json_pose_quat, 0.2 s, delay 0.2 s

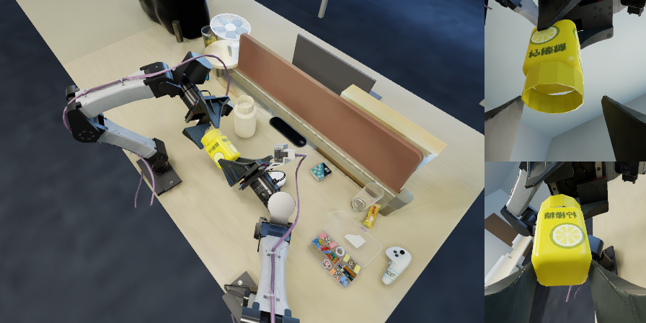R 147 12 325, 0 97 25, 69 18 -70, 54. L 140 91 359, -2 -97 -24, 53 -22 82, 87. Camera -23 -273 877, 30 41 -86, 79 -61 -1
{"right": {"position": [0.147, 0.012, 0.325], "rotation": [0.733, -0.570, -0.228, -0.294], "gripper": 0.054}, "left": {"position": [0.140, 0.091, 0.359], "rotation": [0.589, 0.760, 0.211, -0.176], "gripper": 0.087}}

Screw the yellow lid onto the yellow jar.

{"right": {"position": [0.146, 0.010, 0.325], "rotation": [0.735, -0.568, -0.226, -0.294], "gripper": 0.012}, "left": {"position": [0.143, 0.119, 0.356], "rotation": [0.579, 0.765, 0.224, -0.170]}}
